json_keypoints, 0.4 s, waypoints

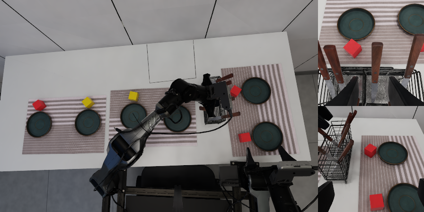R 109 -308 261, 86 -2 -52, 0 -100 4, 100. L 317 -184 221, 4 -65 -76, -100 -2 -3, 34. Camera 146 -9 979, 20 8 -98, -5 -99 -9
{"right": {"points": [6.2, -305.5, 323.2, 108.8, -248.3, 258.5, 109.1, -367.9, 263.9]}, "left": {"points": [312.7, -105.9, 311.4, 289.7, -184.8, 219.9, 344.1, -183.7, 221.5]}}

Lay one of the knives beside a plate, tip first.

{"left": {"points": [310.3, -113.3, 310.4, 285.2, -193.2, 220.2, 339.5, -193.5, 221.7]}}
